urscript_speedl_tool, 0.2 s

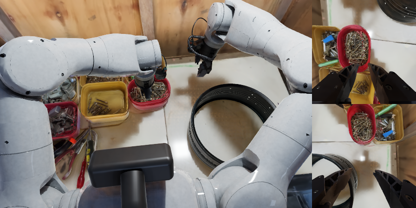R 174 682 519, -18 98 0, -3 -1 100, 62. L -46 727 441, -2 99 12, 21 12 -97, 25. Camera 888, 0 89 46, 100 0 0

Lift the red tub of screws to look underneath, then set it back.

speedl(in_tool([0.000, 0.000, 0.000, 0.00, 0.00, 0.00]), a=5) # right
rq_move(58) # right
speedl(in_tool([0.014, 0.015, 0.021, 0.18, 0.02, 0.03]), a=5) # left
rq_move(176) # left
